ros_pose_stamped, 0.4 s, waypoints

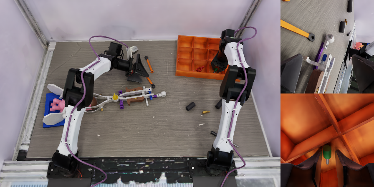R 517 -422 21, 27 -20 -94, -62 -78 -1, 25. L 439 -16 70, -4 -92 -38, -24 -36 90, 89. Camera -162 -9 962, 49 1 -87, -1 -100 -2
right_pose: {position: {x: 0.5169, y: -0.4217, z: 0.0211}, orientation: {x: 0.931, y: -0.324, z: 0.161, w: 0.053}}
right_gripper: {position: 0.0251}
left_pose: {position: {x: 0.4389, y: -0.0163, z: 0.0695}, orientation: {x: 0.823, y: -0.114, z: 0.050, w: 0.554}}
left_gripper: {position: 0.0886}

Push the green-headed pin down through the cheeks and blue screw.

right_pose: {position: {x: 0.5181, y: -0.4219, z: 0.0222}, orientation: {x: 0.930, y: -0.324, z: 0.163, w: 0.053}}
right_gripper: {position: 0.0000}
left_pose: {position: {x: 0.4390, y: -0.0162, z: 0.0695}, orientation: {x: 0.823, y: -0.114, z: 0.050, w: 0.554}}
left_gripper: {position: 0.0894}
